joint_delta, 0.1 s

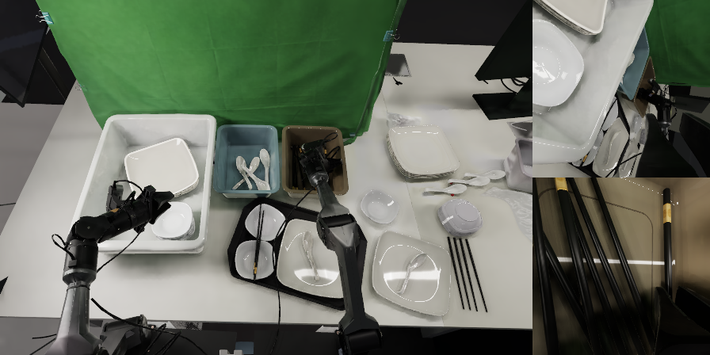R joints 12 151 -136 -33 61 24, 600 -277 22, 41 -41 -82, 0 -90 45, 16. L joints 16 60 -51 -55 55 -16, 298 219 280, 70 -50 -51, 37 -36 86, 29. Camera -115 -37 1039, 55 -1 -84, 3 -100 3

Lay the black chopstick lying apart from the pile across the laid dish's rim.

R500500500500500500495 L500500500500500500501
